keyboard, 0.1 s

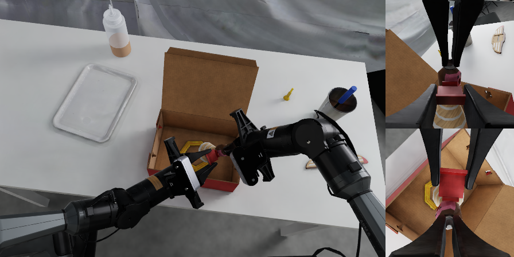R 116 622 233, -50 84 20, -48 -46 74, 6. L 65 636 213, 79 27 55, 41 44 -80, 27. Camera 851, 4 91 41, 100 -5 0

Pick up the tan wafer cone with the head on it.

R> a1 s1 z39 L> x7
